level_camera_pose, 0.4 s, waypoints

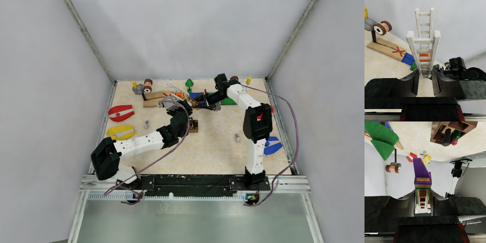R 41 781 547, -81 58 -9, 18 10 -98, 32. L -23 688 496, -9 5 100, 81 -58 10, 31. Camera 972, -3 87 49, 100 4 0
R510695387419558491518510402032 L494672374491505600581442510031

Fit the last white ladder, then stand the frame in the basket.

R507694381418556485530519407000 L489670379482503598579441517000
